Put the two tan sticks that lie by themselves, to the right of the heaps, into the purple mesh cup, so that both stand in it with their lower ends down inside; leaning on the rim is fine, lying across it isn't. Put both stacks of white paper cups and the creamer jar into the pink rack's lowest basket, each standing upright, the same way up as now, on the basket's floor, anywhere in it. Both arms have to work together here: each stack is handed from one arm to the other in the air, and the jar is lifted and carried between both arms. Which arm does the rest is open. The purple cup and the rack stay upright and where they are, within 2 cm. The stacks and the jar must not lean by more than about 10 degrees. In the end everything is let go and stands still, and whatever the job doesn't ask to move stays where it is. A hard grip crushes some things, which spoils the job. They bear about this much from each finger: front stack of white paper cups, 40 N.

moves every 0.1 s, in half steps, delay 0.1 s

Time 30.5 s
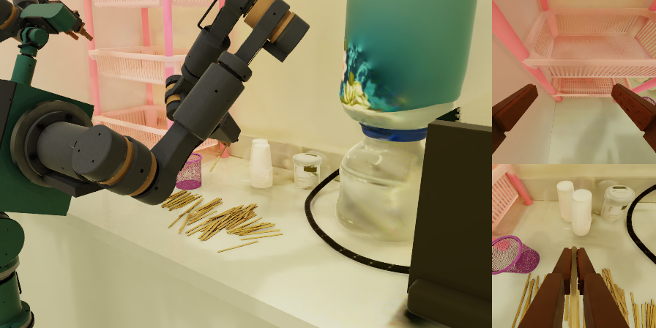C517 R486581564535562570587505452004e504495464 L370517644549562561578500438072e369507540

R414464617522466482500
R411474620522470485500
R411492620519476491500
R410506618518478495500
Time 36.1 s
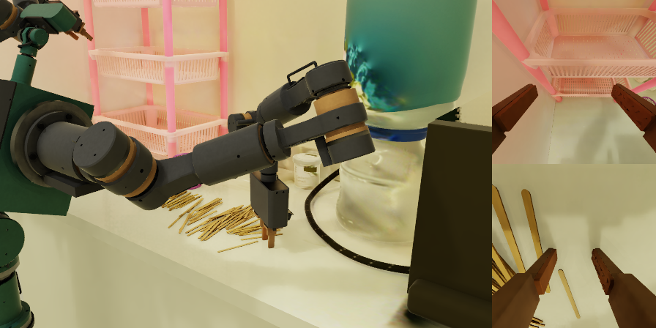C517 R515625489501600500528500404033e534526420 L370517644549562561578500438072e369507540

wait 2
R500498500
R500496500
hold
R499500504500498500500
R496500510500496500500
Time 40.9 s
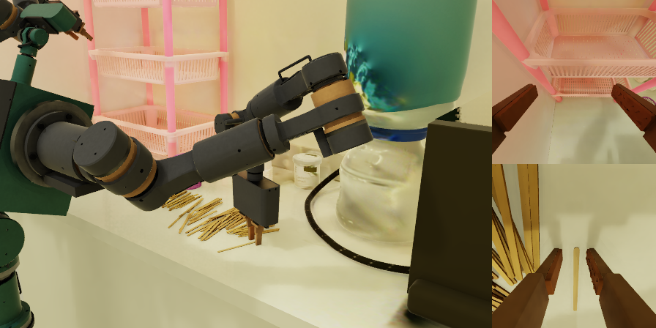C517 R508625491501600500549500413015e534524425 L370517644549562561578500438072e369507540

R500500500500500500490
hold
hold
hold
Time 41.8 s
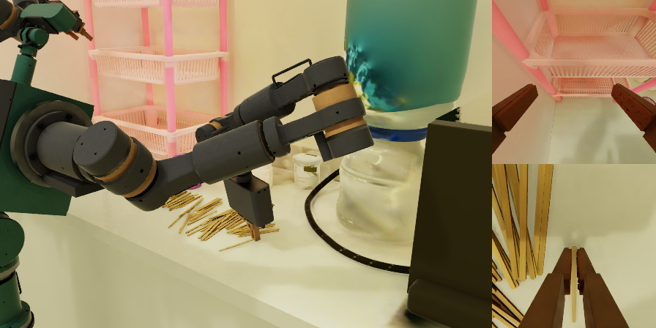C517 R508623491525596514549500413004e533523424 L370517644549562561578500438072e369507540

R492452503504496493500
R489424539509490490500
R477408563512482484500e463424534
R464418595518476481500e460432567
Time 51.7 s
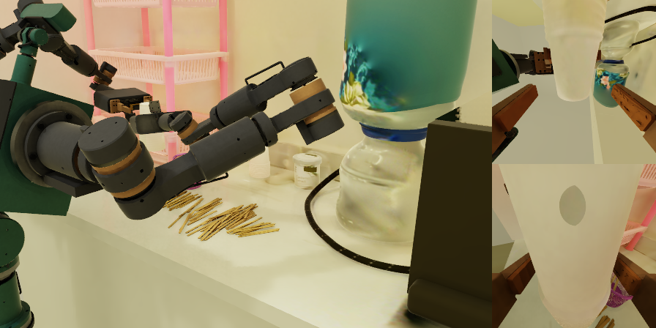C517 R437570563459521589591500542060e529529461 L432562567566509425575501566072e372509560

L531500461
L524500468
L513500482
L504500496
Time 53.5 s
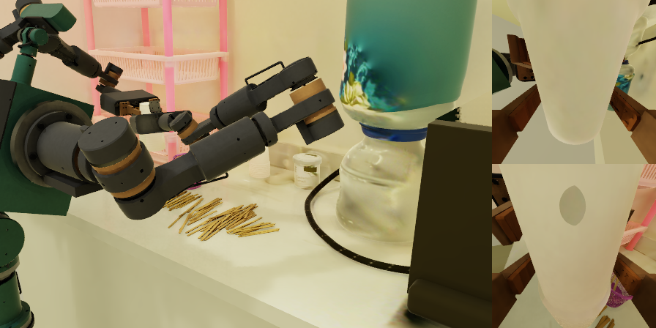C517 R437570563459521589591500542060e529529461 L438562560565509425576501565057e373509555

L500500500500500500495
L500500500500500500495
L500500500500500500495
L500500500500500500495
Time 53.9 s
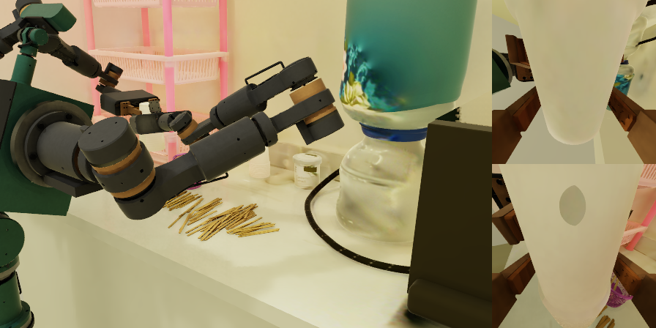C517 R437570563459521589591500542060e529529461 L438562560565509425576501566054e373509555

R500500500500500500514 L500500500500500500507
R500500500500500500512
R511498480500500500506
R521496460
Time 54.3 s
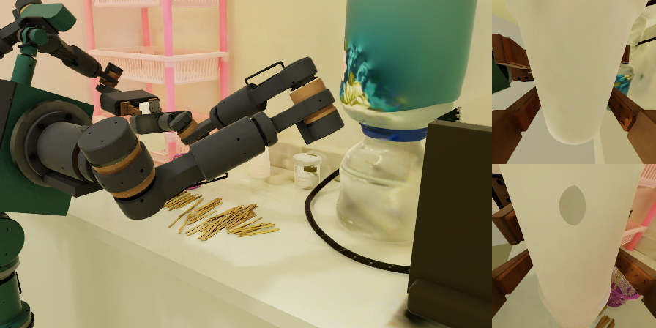C517 R437569562459521589591501542072e530529457 L438562560565509425576501566054e373509555

R547496443500504500500
R568500432500510500500
R597516481500524500500 L488500516500488500500
R616534534500534500500 L477500533500478500500
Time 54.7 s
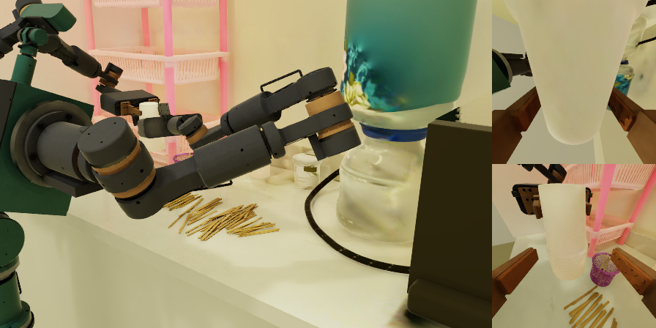C517 R454571554470520593595500531072e535534445 L436562562569509428572501569054e371507554

R620544559500536500500e509538505 L458498557500462500500
R616548569499536501500e504536525 L445498577500448500500
R615548573499538501500 L438496587501444499500
R613548572500538500500 L436498590501444499500
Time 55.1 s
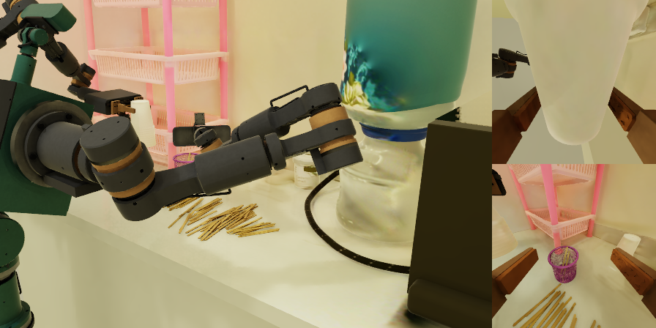C517 R480580568497520598600500503072e536539449 L425562578591509458542501591054e367502553

R612548571500536500500 L431498592500442500500
R613548572500536500500 L430496593500440500500
R601550574499530499500 L427496596500442500500
R585554576499526499500 L423496598500442500500
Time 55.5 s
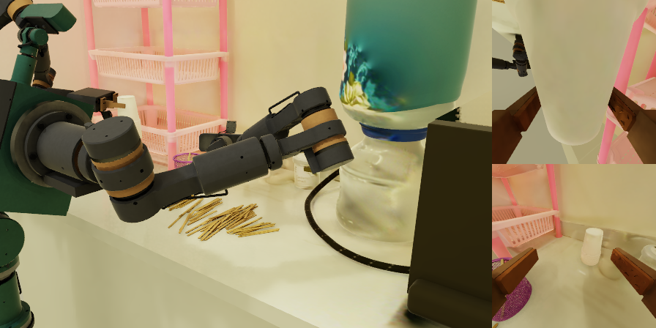C517 R501589582519520596598500480072e534543459 L412562596599509496504501600054e363497554

R561552570500518500500 L418498601499442499500
R535550562500508500500 L413498603499442499500
R520538546 L411498603500444500500
R510526531 L409496601500446500500
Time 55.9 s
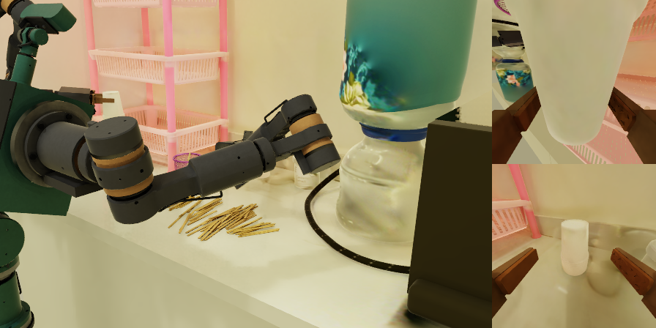C517 R511600595528520594596500472072e530548469 L391562621590509542457501590054e358492558

R505512515 L411498603500446500500
R502504504 L411498603500448500500
L439498607500456500500
L466498613501462499500
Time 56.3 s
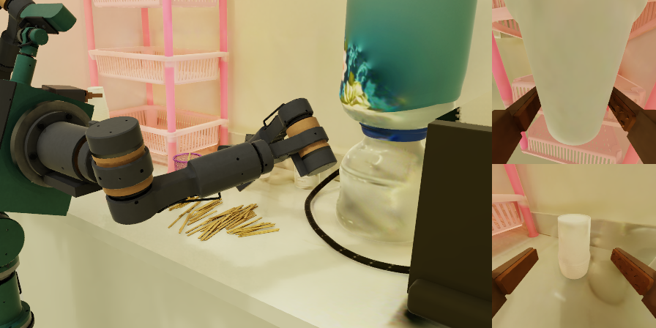C517 R511601596528520594596500472072e529549471 L376561642571509570430500571054e356491560

L513498601501478499500
L547500590500492500500
Re496488504 L563500585
Re496488504 L568500582
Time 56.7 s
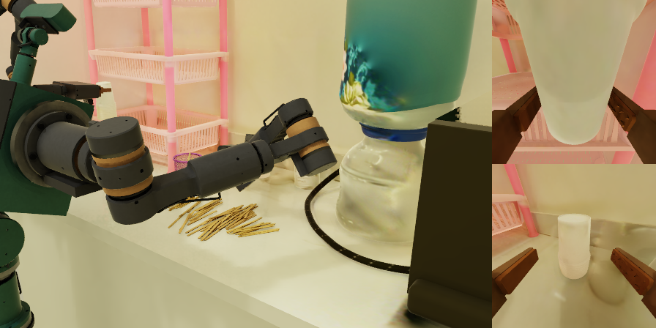C517 R511601596528521594596501472072e529549471 L385560665563508577423499563054e358493565

L568506579
L567512578
L559530568
L551544560
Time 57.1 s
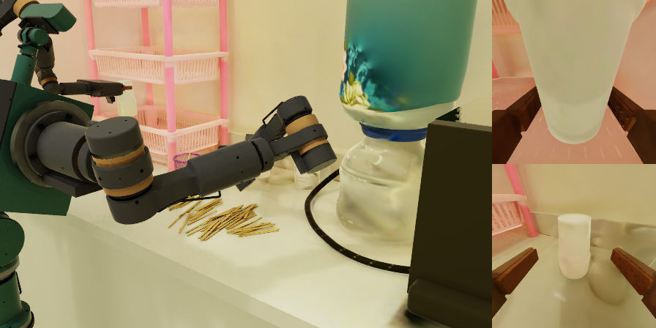C517 R511601596528521594596500472072e529548472 L398564681563508577423500563054e362500575

L548554558
L548556558
L546556556
L546556556
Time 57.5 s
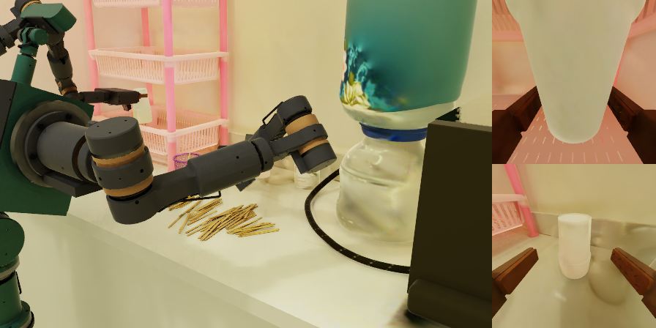C517 R511601596528521594596501472072e529548472 L407573691563508577423500564054e365508584

L539548547
L530544536
L519534526
L513526518
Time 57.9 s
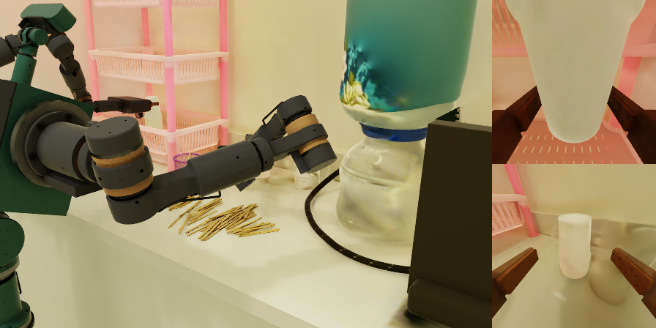C517 R511601596528521594596501472072e529548472 L414582700563509577423500564054e367517591

L507514510
L502504504
L500500500
hold
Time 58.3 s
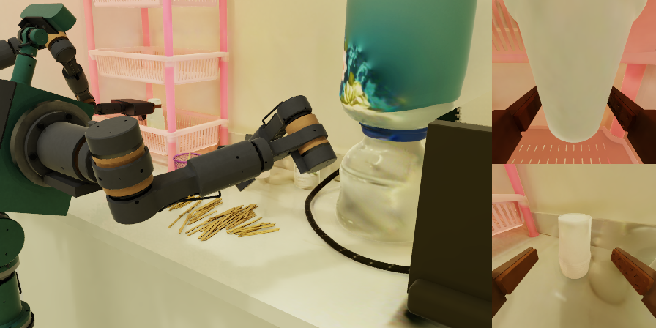C517 R511601596528521594596501472072e529549472 L415583701563508577423500563054e368519593

hold
R503512514 L500502500500500500515
R508522529 L500500500500500500515
R512526541 L485492484500500500508
R513526548 L472484466
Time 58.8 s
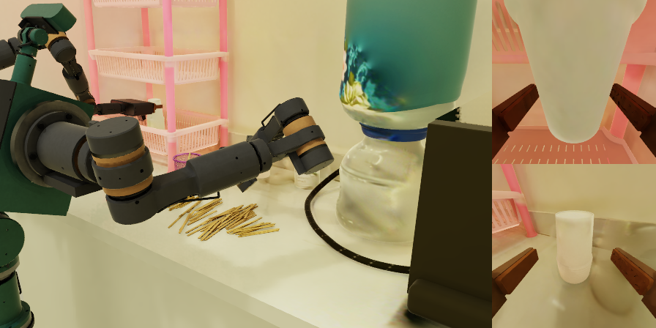C517 R513604602528520594596500472072e527550476 L413583700563509577422500563068e367517592

R513520548 L460472449
R512514546e475502536 L451466438
R510508539e477494533 L442454430
R508506532 L436448425
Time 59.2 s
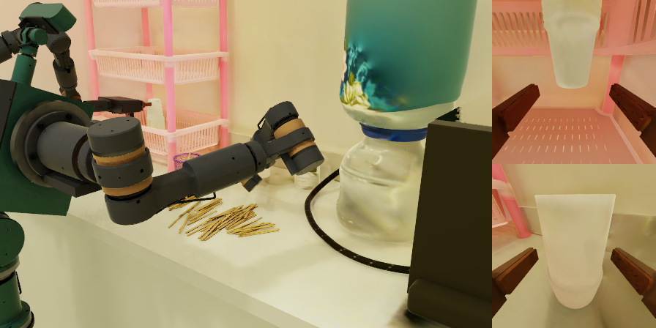C517 R516608612528520594596501472072e523553482 L401575685563509577423500563068e365508583

R505504515 L433452416
L429460412
L424472408
Re493486507 L421480405
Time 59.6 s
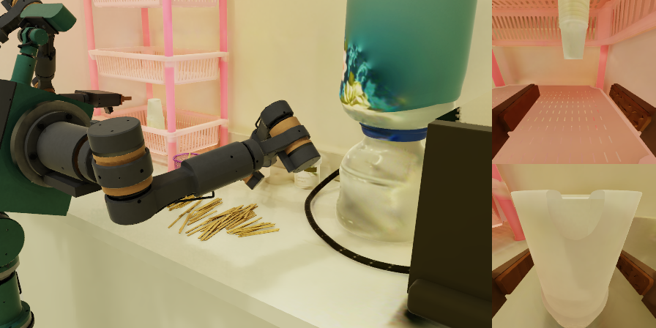C517 R516608613528520594596500472072e521552484 L388569668563508577423500564068e362499574

Re492484509 L432488418
L439490430
L456494451
L472496469
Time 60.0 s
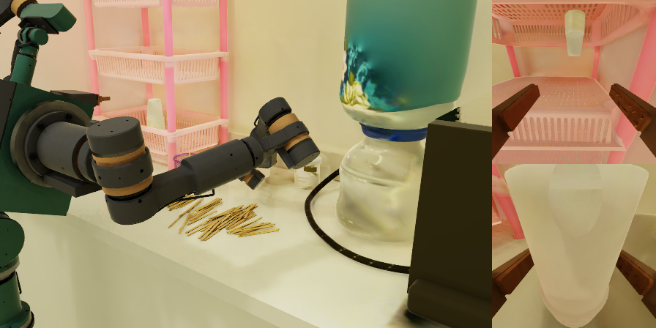C517 R516609613528521594596500472072e521551485 L375567653563509577423500564068e359495569

L487496485
L496498496
hold
hold
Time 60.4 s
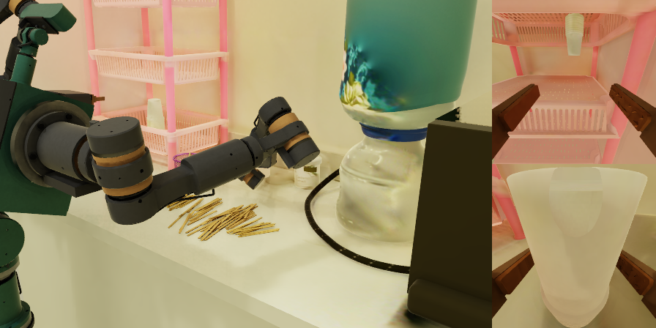C517 R516608613528521594596501472072e521551485 L374567651563508577423500564068e358494569

hold
R500500500500500500495
R500500500500500500495
R500500500500500500495
R500498500500500500495
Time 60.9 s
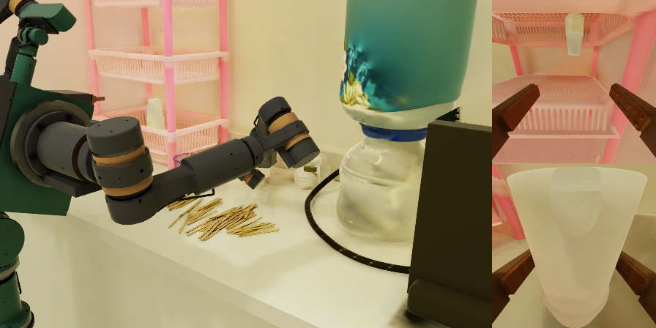C517 R516608613528521594596500472065e521551485 L374567651563508577423500564068e358494569

R500500500500500500495
R500500500500500500495
R500500500500500500495
R500500500500500500495
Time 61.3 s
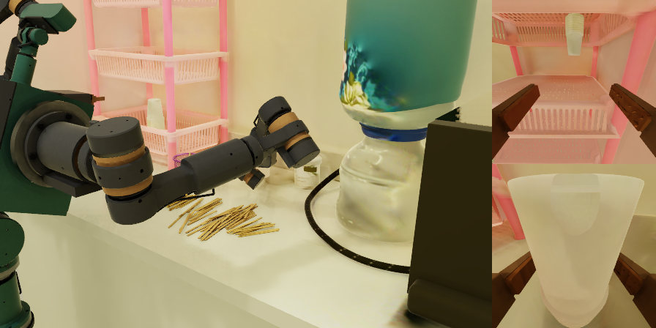C517 R516608613528521594596500472060e521551485 L374567651563508577423500564068e358494569

R500500500500500500495
R500500500500500500495
R498478496500500500495 L513498482500510500500
R494456492500500500507 L527496462500518500500
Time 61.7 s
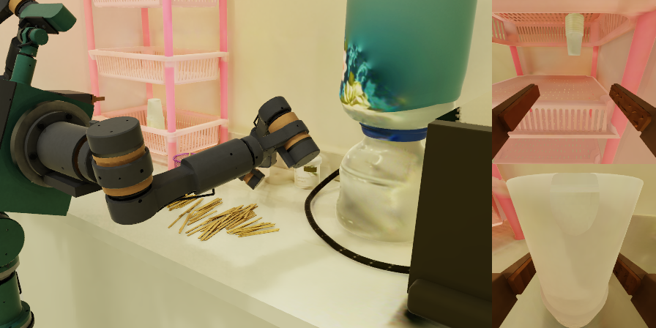C517 R515608613527521594596500472059e521548483 L375567649566508575425500566068e358494568

R469434474500492500500 L547492432500532500500
R446420461500484500500 L563488408500546500500
R433418452501480499500 L568486400500552500500
R424420446501480499500 L569488395500554500500
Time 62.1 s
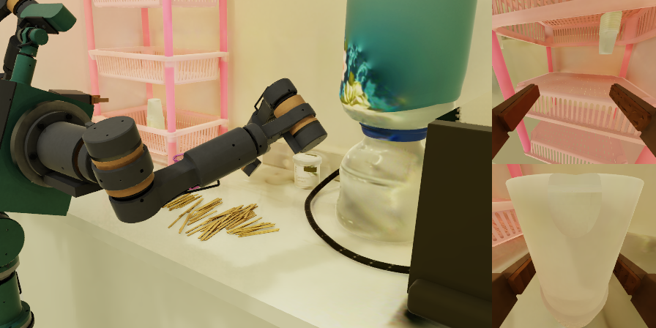C517 R505593605518521596598500481059e524538477 L387565631586509551449501586068e358493567

R420426445500478500500 L570490398500554500500
R419426444500478500500 L568490402500554500500
R416434441501478501500 L564492407500556500500
R410444441501476501500 L562494410500556500500
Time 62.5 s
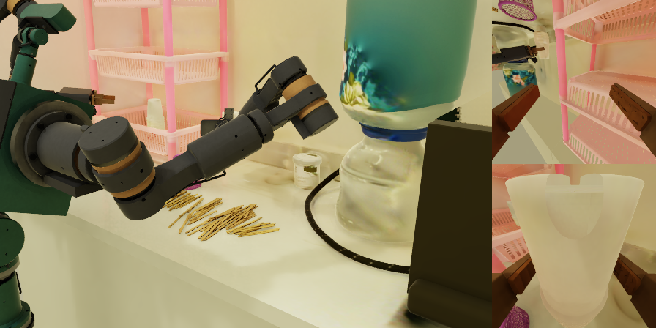C517 R487578593502521598600500498059e526528467 L402561610599508512488500599068e360495564

R404456442500474500500 L560496414500556500500
R401464439500474500500 L559496416500556500500
R400476437501474499500e509500476 L555498420501556501500
R397486438501474499500e509510484 L554498421501556501500
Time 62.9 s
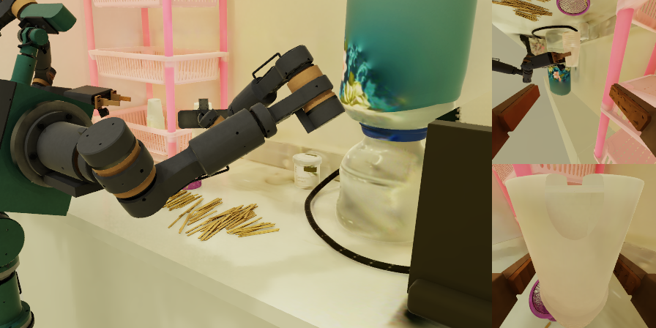C517 R467570581483521596599500517059e528524460 L414560592595508470530499595068e363498564

R394494438500474500500 L551500427500556500500
R396498439499474501500 L548500430500556500500
R410500447500478500500 L540502442499548501500
R422500455500480500500 L532502451499540501500
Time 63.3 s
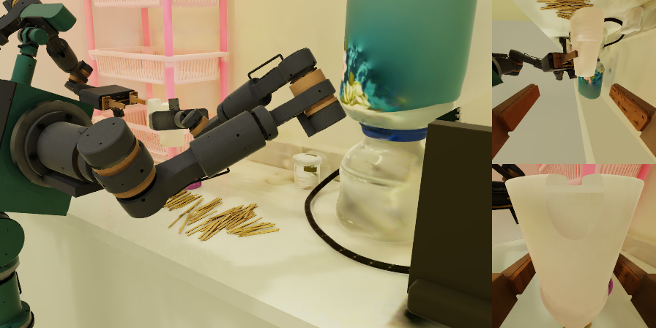C517 R444570567465521591593500536059e528525460 L425560576574508433567500574068e368504565

R443502467500486500500 L523502467500528500500
R464500477500490500500 L515502478500518500500
R483500489 L507502490500508500500
R496498499
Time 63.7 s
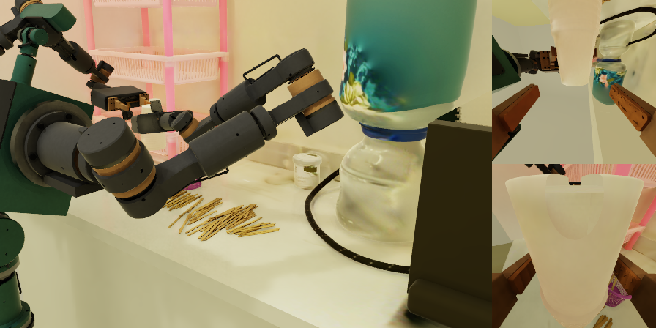C517 R437570563459521589591500542059e528525461 L428560572566508425575500566068e370506566

hold
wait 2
L513504482
L527506465
L534504455
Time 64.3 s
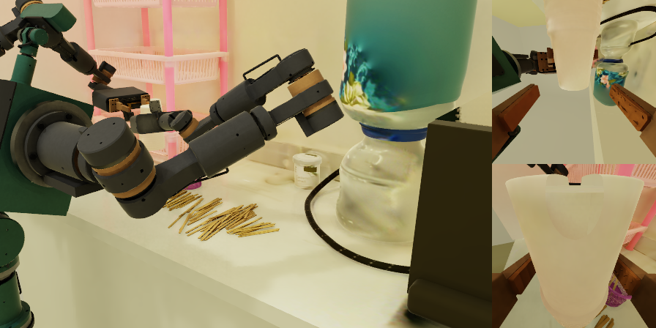C517 R437570563459521589591500542059e528525461 L432562567566508425575500566068e370507563

L538502453
L532502459
L526500466
L513500482
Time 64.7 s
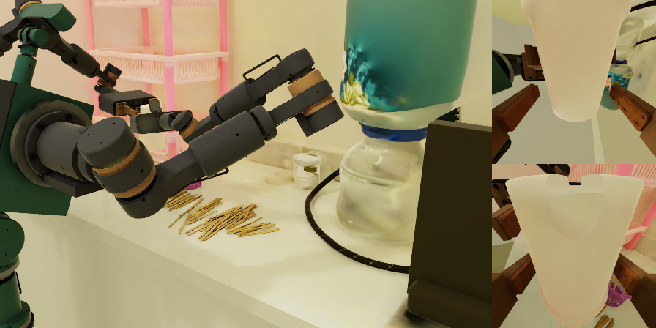C517 R437570563459521589591500542059e528525461 L438562560566508425575500566068e371507558

L504500496
hold
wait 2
L500500500500500500495
L500498500500500500495
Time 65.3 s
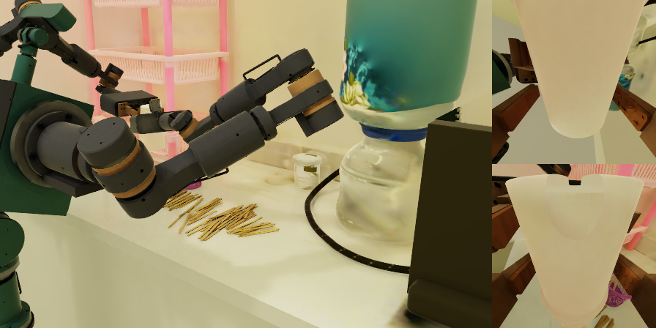C517 R437570563459521589591500542059e528525461 L438562559565508425575500566065e371507557

L500500500500500500495
L500500500500500500495
L500500500500500500495
L500500500500500500495
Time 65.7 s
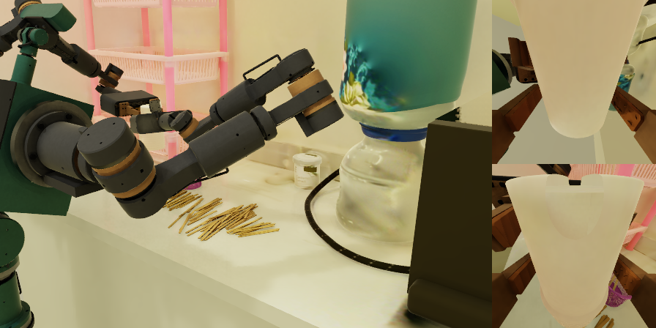C517 R437570563459521589591500542059e528525461 L438562559565508425575500566059e371507557

L500500500500500500495
L500500500500500500495
L500500500500500500495
L500500500500500500495
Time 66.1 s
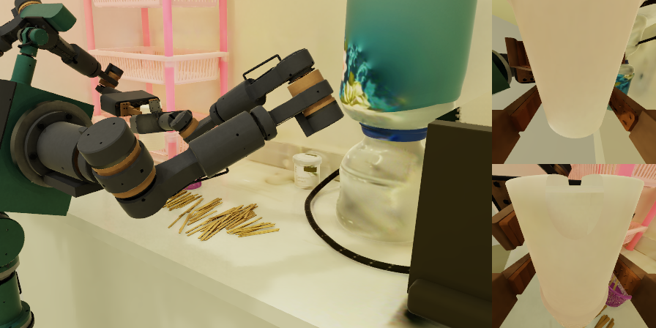C517 R437570563459521589591500542059e528525461 L438562560566508425575500566054e371507557

L500500500500500500495
L500500500500500500495
L500500500500500500495
R500500500500500500514 L500500500500500500507
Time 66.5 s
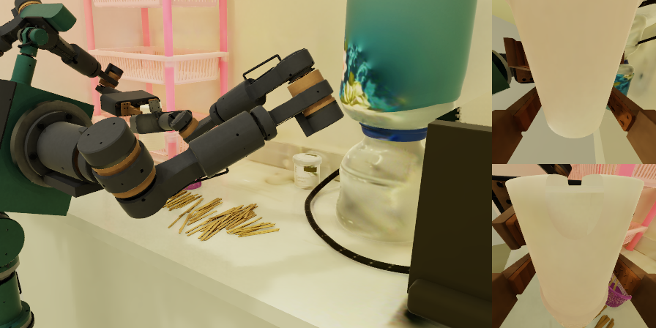C517 R437570563459521589591500542059e528525461 L438562560566508425575500566053e371507557

R500500500500500500513
R509498478500500500507
R520496458
R543496439500506500500
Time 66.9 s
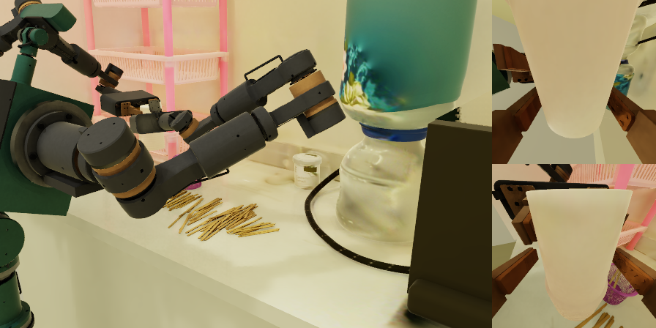C517 R438569559458521589591500542072e530526455 L438562560566508425575500566053e371507557

R564496425499510501500
R597508451496522502500 L489500515500488500500
R625520482494534500500 L481500529500478500500
R639530506492542500500 L468498552500462500500
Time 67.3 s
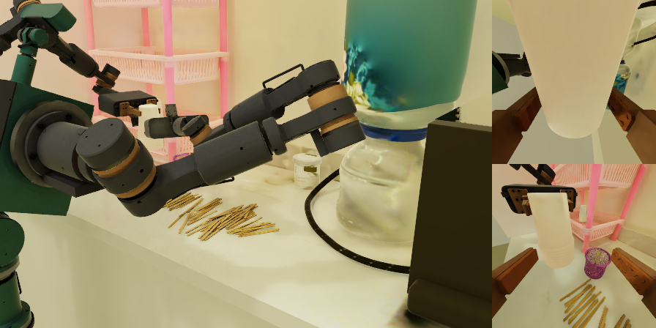C517 R457571549472524593596501528072e535528438 L436562562571508430570501571053e370505555

R641532516490544502500 L457498570500448500500
R639534517492544500500e504508481 L452498575500442500500
R641534518492544500500e503508494 L451498577500440500500
R638538519490544502500 L447496581500440500500
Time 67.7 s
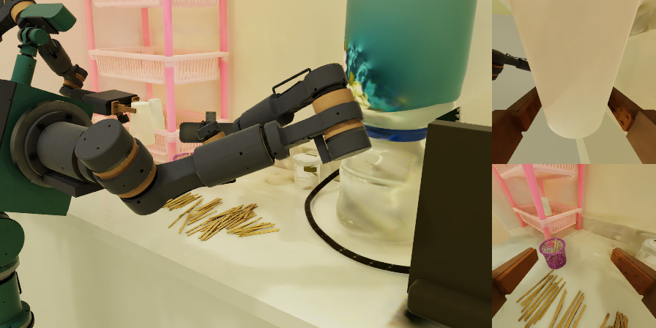C517 R488579552504530595600503495072e536528433 L427562578593509465535501594053e365499551

R638538519489544500500 L444496581500440500500
R635536519490544499500 L440496586500440500500
R637534520492544500500 L434494589500442500500
R624540528492536500500 L427494593500442500500
